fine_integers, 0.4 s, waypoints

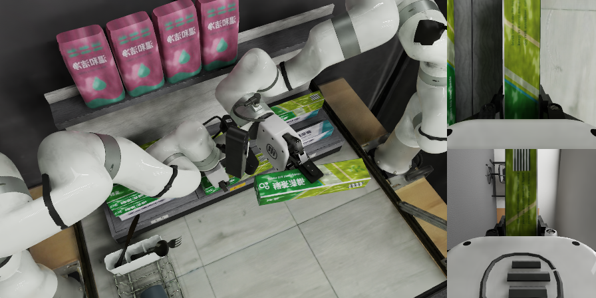R -100 -83 414, -98 -20 0, 0 0 100, 39. L 111 22 116, 0 -26 -96, -100 -3 1, 35. Camera -322 210 1070, 47 -21 -86, -40 -92 1
-9998,-8284,41397,13021,-10628,-10625,3912,11119,2218,11557,21077,-20441,2749,3535

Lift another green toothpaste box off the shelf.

-8205,-10981,43101,14311,-13069,-8172,2583,8421,3898,12666,21087,-20432,2757,2567
